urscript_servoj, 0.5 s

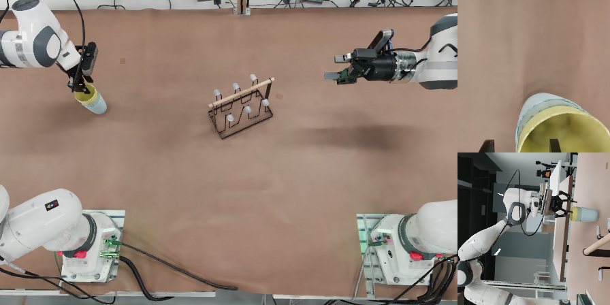R joints -6 5 6 -139 90 91 -59, 453 -248 321, 0 100 0, 7 0 -100, 85. L joints 30 16 -24 -124 9 133 89, 530 584 118, -10 0 -100, -100 0 10, 44. Camera -45 25 1040, 32 3 -95, 0 -100 -3
servoj([-0.0993, 0.0818, 0.1004, -2.4282, 1.5660, 1.5847, -1.0260]) # right
rq_move(0) # right
servoj([0.5265, 0.2715, -0.4235, -2.1660, 0.1581, 2.3266, 1.5568]) # left
rq_move(123) # left

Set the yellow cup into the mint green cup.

rq_move(1) # right
servoj([0.5426, 0.0996, -0.4444, -2.0695, 0.0574, 2.0790, 1.6290]) # left
rq_move(121) # left
